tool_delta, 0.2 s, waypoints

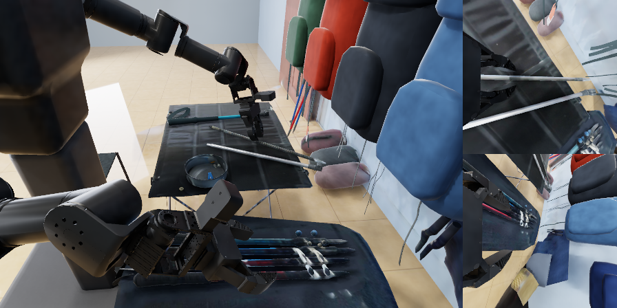R 66 468 338, 77 56 30, 36 1 -93, 94. L 110 596 1020, 29 94 -18, -54 1 -84, 35. Camera 627, 0 56 83, 100 0 0

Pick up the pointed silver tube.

L496501506500499500501
